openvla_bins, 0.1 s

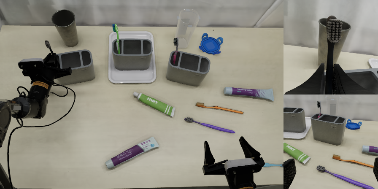R 240 143 708, -12 -74 66, 99 -11 6, 99. L -315 -132 864, 4 -79 61, 100 -2 -9, 8. Camera 879, 5 -42 -90

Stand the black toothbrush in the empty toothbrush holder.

128 128 128 128 128 128 255 128 128 128 128 128 128 0
